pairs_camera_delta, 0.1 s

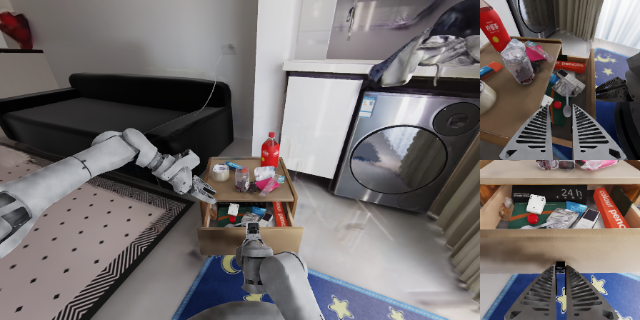R 39 336 738, 0 32 95, 100 0 0, 16. L -106 139 745, 64 55 53, 21 54 -82, 39. Base. Camera 879, 0 -87 -50

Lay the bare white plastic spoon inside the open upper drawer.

R: position x=+0 y=-2 z=+2 rotation rx=+0.2 ry=-0.1 rz=+0.1 grip=-11 | L: grip=+1 | base forward=+0 left=+0 turn_left=+0.0
